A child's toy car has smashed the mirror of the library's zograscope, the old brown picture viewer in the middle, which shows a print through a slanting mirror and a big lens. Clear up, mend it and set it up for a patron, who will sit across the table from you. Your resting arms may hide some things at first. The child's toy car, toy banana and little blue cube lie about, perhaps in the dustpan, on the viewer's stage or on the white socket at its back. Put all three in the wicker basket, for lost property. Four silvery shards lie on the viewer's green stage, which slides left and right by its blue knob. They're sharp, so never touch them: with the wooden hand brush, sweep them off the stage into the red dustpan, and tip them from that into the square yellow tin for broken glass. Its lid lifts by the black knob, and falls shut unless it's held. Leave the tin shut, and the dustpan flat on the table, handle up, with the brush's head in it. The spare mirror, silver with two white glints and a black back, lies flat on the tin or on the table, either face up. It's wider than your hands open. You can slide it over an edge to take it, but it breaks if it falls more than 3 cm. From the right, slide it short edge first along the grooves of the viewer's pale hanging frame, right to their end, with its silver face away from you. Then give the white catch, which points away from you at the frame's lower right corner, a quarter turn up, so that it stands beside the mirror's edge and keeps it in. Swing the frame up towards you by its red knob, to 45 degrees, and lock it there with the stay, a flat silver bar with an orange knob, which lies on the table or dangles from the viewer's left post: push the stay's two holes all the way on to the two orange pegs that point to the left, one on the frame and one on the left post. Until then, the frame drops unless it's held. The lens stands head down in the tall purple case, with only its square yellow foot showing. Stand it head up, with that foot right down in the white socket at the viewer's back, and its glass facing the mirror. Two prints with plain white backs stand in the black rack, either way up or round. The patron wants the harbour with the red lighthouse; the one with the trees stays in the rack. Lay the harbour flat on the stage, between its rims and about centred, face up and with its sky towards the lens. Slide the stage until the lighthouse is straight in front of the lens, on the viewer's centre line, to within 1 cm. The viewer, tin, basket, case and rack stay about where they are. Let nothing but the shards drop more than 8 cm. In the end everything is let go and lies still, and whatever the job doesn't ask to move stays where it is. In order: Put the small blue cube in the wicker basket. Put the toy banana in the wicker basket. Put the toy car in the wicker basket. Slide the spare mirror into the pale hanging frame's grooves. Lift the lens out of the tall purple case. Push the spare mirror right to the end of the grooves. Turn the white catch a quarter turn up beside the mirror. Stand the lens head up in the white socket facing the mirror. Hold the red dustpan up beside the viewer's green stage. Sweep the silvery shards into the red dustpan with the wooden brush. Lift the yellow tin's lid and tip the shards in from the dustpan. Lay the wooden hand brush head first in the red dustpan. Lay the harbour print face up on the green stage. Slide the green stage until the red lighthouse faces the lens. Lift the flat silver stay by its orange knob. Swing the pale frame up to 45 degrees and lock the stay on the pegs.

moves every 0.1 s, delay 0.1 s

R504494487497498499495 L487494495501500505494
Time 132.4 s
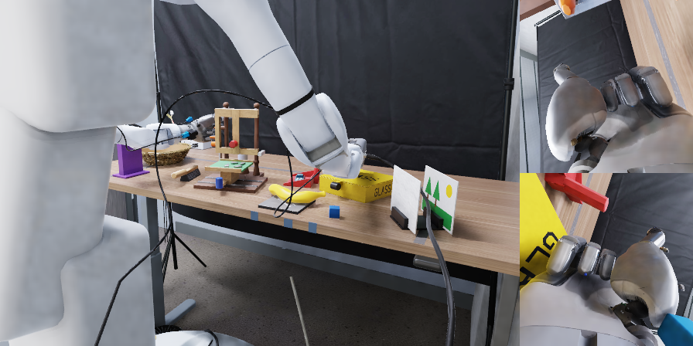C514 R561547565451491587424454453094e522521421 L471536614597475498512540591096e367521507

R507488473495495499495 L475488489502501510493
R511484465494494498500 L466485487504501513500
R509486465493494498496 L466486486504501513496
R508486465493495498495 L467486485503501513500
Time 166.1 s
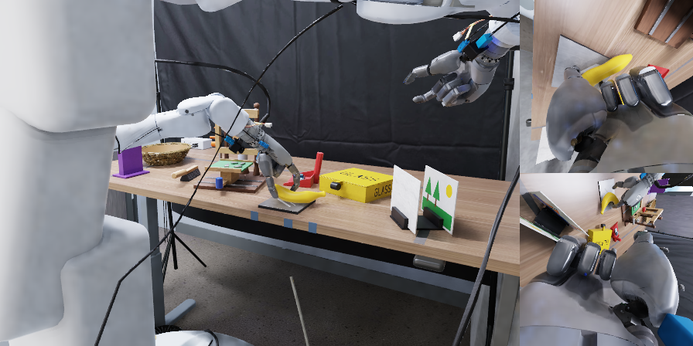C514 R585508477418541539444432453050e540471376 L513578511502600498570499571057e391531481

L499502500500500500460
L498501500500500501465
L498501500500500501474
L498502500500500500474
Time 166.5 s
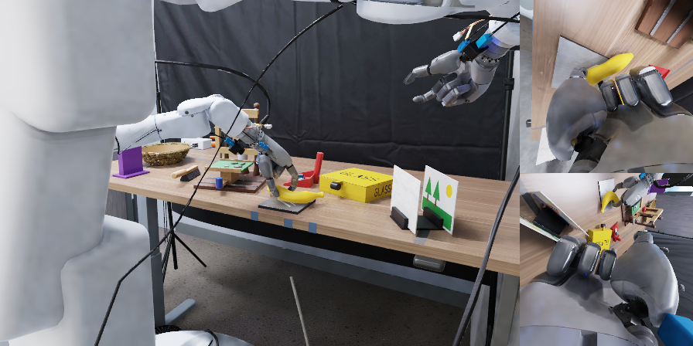C514 R585508477418541539444432453050e540471376 L513578511503600499570499571030e391531481

L499501500500500500474
hold
hold
hold
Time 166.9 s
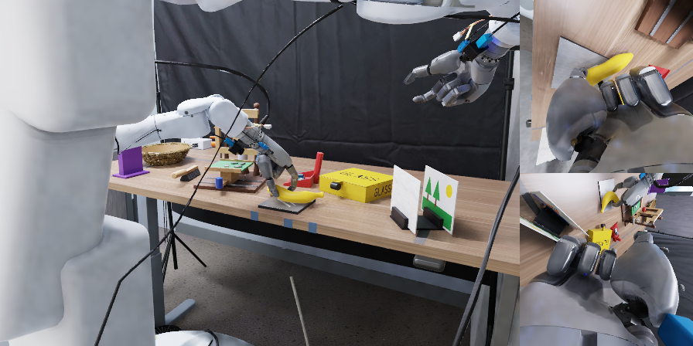C514 R585508477418541539444432453050e539472376 L513578511503600499570499571030e391531481

hold
R495506508505498494500 L498486500501499498490
R489512515510496488500 L497471501502499496490
R489511510507497492500 L500475501502499495490
R488510507506498494500 L497474503503498494490
R488509510508498492500 L491470505504497493490
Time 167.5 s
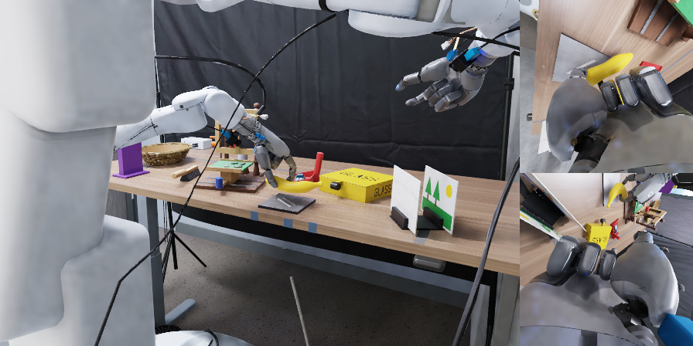C514 R583511481421547540438444445050e537476374 L512571512506600501569495572030e388531480

R485513511508497491500 L490462506505497491490
R490509507505498495500 L494476504503498494490
R488508507506499495500 L490478506502498494490
R485510510508499493500 L485473511503497493490
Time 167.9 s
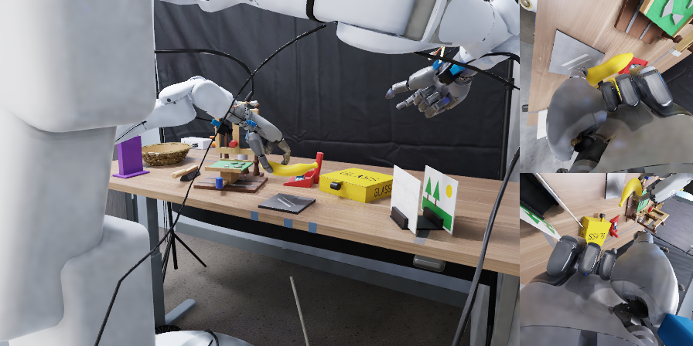C514 R578514484425551543435456438050e533481371 L508560513514599506566486574030e382531479

R480514511508498492500 L481467514503496492490
R485511508505498495500 L486476510502497495490
R483510509506498495500 L485478511502497495490
R480512512508499492500 L481476514502497495490
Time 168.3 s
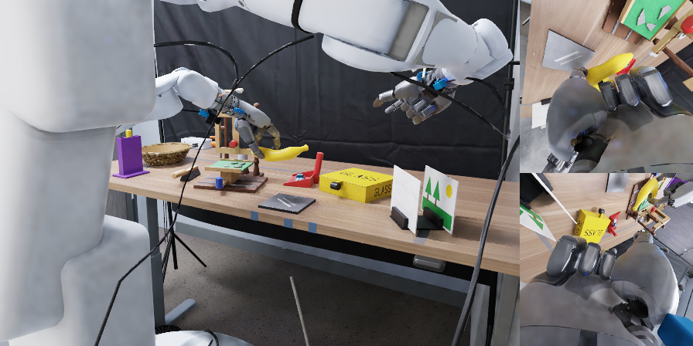C514 R573518488430554546432469433050e529486369 L502551517521597510562479576030e375531478

R475516513509499492500 L477472518502496494490
R481511509506499495500 L483479514502497495490
R479512510506499496500 L483481515502496495490
R476513514508499494500 L479480517501496496490
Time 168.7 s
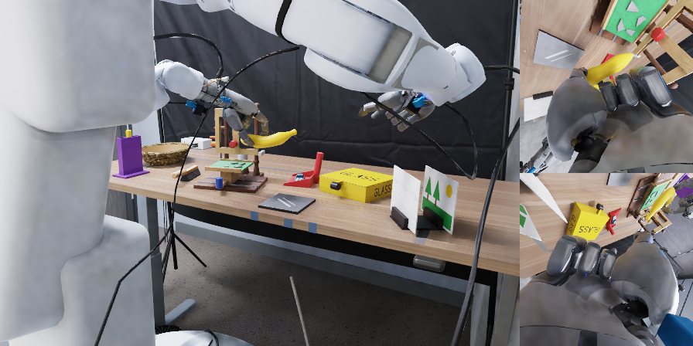C514 R565523492435556551431482430050e525491367 L494543522526596513557474578030e368530478

R469518516508499493500 L475476521501496495490
R478512512506500496500 L482482516501497496490
R477511513506500497500 L481484517501496496490
R476513516506500495500 L478482519501496496490
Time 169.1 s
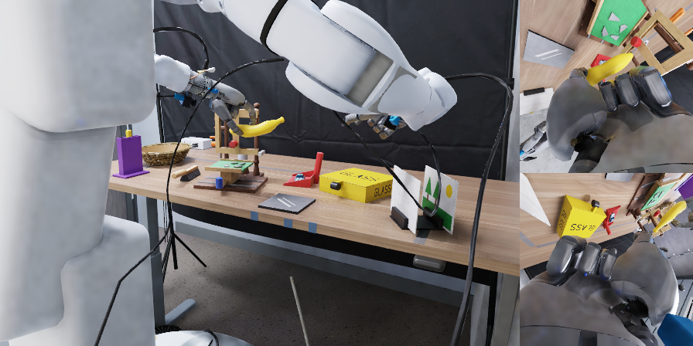C514 R557529497439557556430495429050e520496367 L486537528530594515552471580030e361527479

R469516519507500495500 L473479524502495496490
R478510514505500497500 L480484518501496497490
R478510515504500497495 L480487519501496497490
R478511519505501496495 L478486522500496497490e479488508
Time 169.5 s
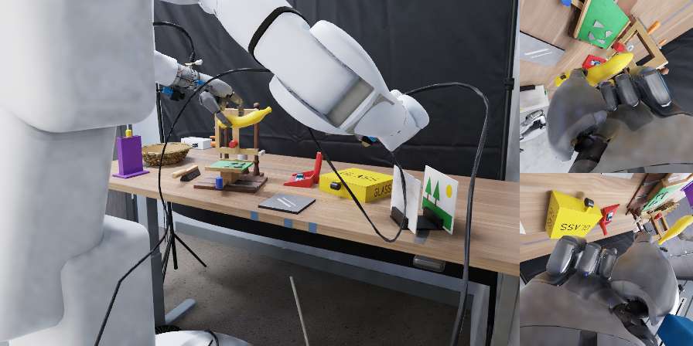C514 R548534503444557560429505429049e516502368 L478531535533593517547469583030e353524480

R472514522505502497500 L473483527501495497490e476486509
R479510517503501498500 L480486521502496497490
R480508518503501498500 L480488521501496498490
R481510523503503497500 L477490523500495498490
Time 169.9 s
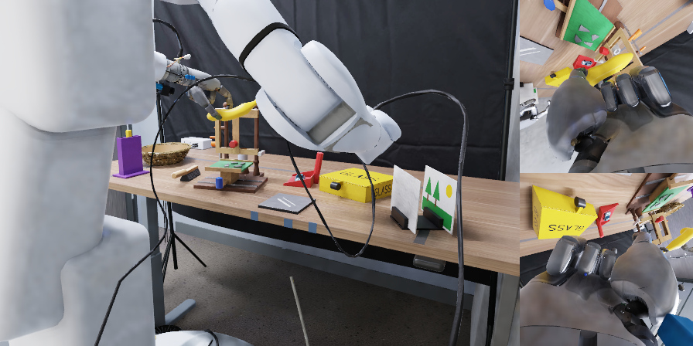C514 R540540510448557564428512431046e512507370 L469527543535592518542468585030e346520482

R475513526503503498500 L473486530501494497490
R481508519 L480489522501496498490
R483508521501502499500 L479491523501495498490
R485510527500504498500 L477491525500495498490
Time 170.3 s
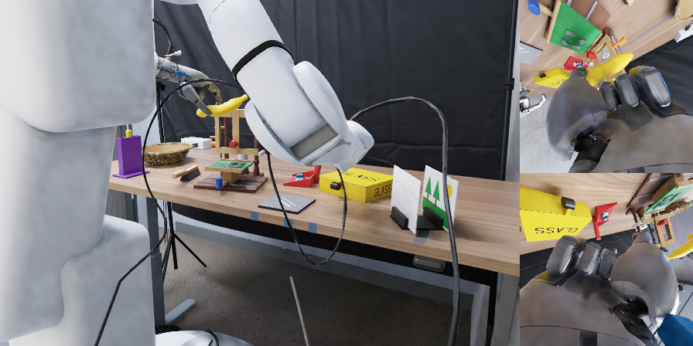C514 R533545518453557567426516434046e509512374 L461524551536591519536468587030e340515482

R479510531500504498500 L473491530500494498490
R484505523501503499500 L480492524501495499490
R486505524500504500500 L480495524500495499490
R489509529498506499500 L478496526499495498490
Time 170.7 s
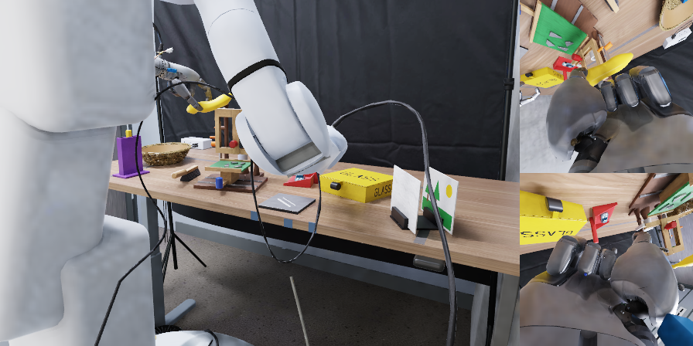C514 R527549527458559569423518438046e506518379 L453522560537591520530468590030e336512481

R485509534498506499500 L473495533500494499490
R488504526499504500500 L480496525500495499490
R491504526497504500500 L481497525500495499490
R495508530495507500500 L480499527499494499490
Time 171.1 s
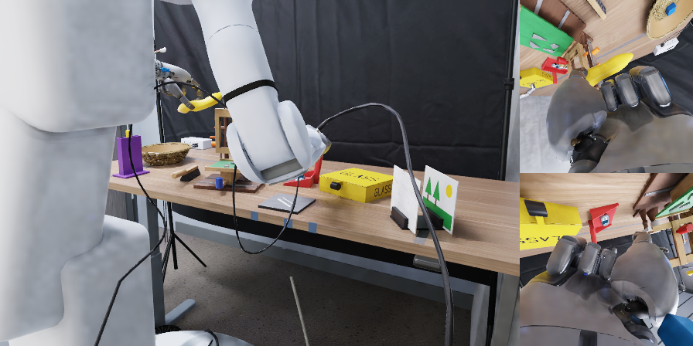C514 R524554537465563569419516444046e502523387 L444522569537591520524470592030e334511481

R492507536495508500500 L475499533499493499490
R491503528497505500500 L483497524500495499490
R494503525496505500500 L483498526500495500490
R499508524493507500500 L482500529499494499490
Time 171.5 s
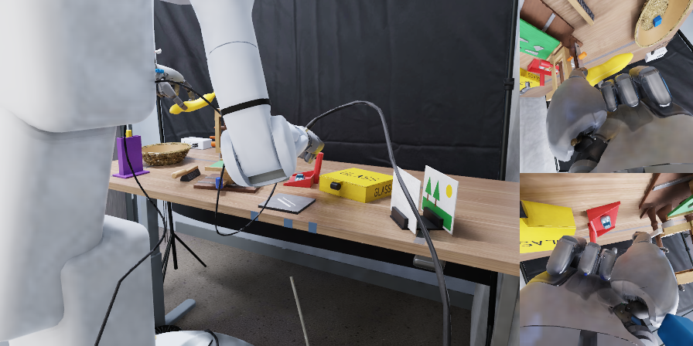C514 R523558547473569567414513451046e498528398 L437523578535591520517472595030e334511481

R498508528492508501500 L478501534499493499490
R497503522495505500500 L484499525499495499490
R498502520495504500500 L485501525499495500490
R501507518493506500500 L484504529499494500490
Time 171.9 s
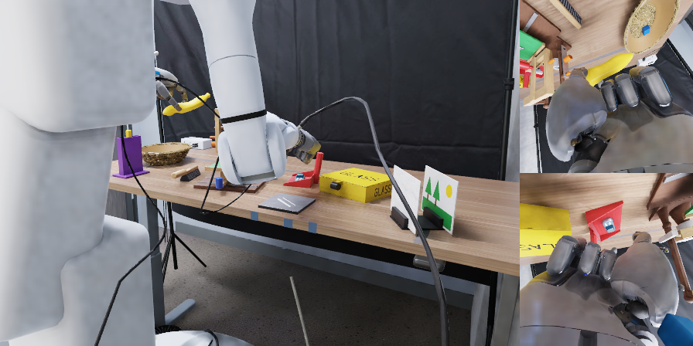C514 R523562555479575562409509459046e496531409 L429525588534592520510475596030e335511484

R501507521492508500500 L481506533498492500490
R499503517495505500500 L486502524499494500490
R499502516495504500500 L488504524499495501490
R503507513492506499500 L486509528498494501490
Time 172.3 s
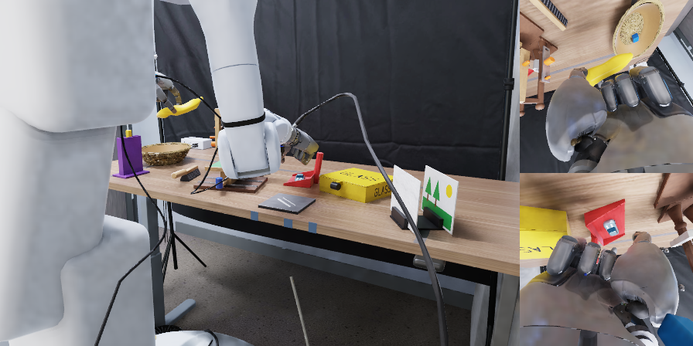C514 R525565560485582556406505467046e494532421 L423528598531593520502478598030e337511489

R502507516491507499500 L483511533497492501490
R500502514494504500500 L489506524498494500490
R501502512494504500500 L491507523499494501490
R505505509492505499500 L489512527498493502490
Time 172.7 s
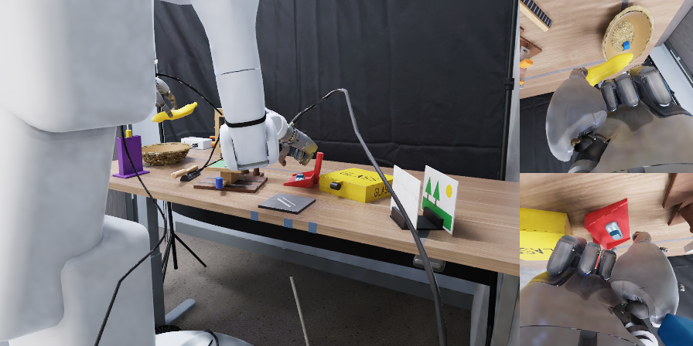C514 R526569564490588547403503474046e494531433 L417533608528594518494483598030e340512494

R503506511491505499500 L487516531497492502490
R501502510495504499500 L492509523499494501490
R501502508495504499500e490494522 L493510522498493502490
R502506505493504499500e488493523 L492516525497491503490
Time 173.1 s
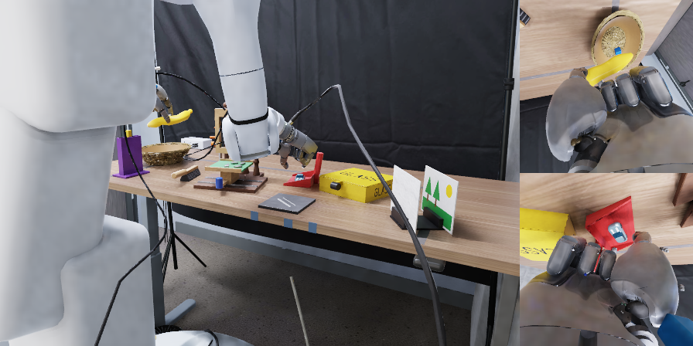C514 R528571567494592538402502481046e494528443 L412540617523596517485486598030e344512500

R503508506492505500500 L491519529497490503490
R503504505495504500500 L496512521498494502490
R501498505 L497515519498493503490
R499498502 L495520522497490504490
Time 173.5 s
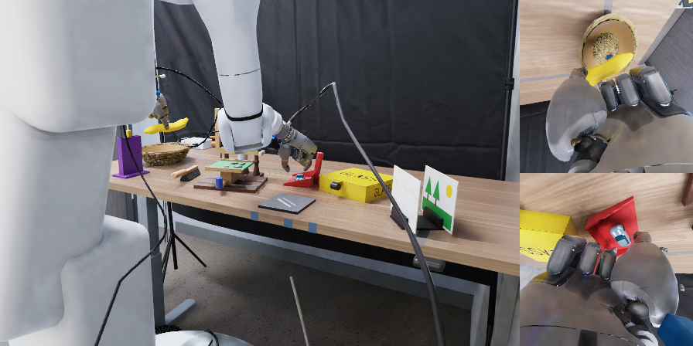C514 R529574568497595531401501486046e491525451 L407547626517598515474490596030e350512508

Re487501499 L496526524496489504490
Re485502499 L501514517498494503490
R497504499 L501516514498493504490e520497519
R501502499 L499523516497489506490
